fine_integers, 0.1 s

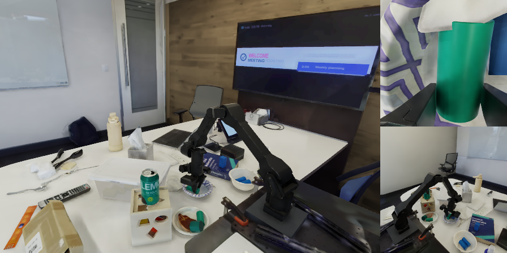R 386 -30 33, -10 10 -99, 22 -97 -12, 25. Camera -179 566 636, 68 -65 -33, -68 -73 4
38593,-3010,3275,-30046,-3524,1388,2482

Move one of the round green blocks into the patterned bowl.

38615,-3039,3259,-30037,-3510,1397,3596
